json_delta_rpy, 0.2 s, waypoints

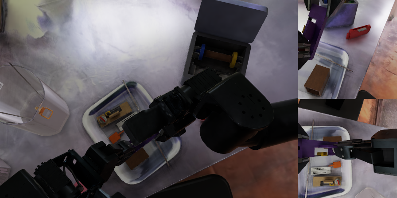R 294 -17 181, -12 36 -93, 95 31 -1, 30. L 268 63 144, 20 -64 -74, -54 56 -63, 11. Camera 206 25 1006, 19 -5 -98, -26 -97 0

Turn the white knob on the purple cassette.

{"right": {"rotation": {"roll": 0.1, "pitch": -0.1, "yaw": 0.0}, "grip": 0.00}, "left": {"position": {"x": -3.6, "y": 7.2, "z": 7.6}, "rotation": {"roll": 0.1, "pitch": 0.3, "yaw": 0.2}, "grip": 0.10}}
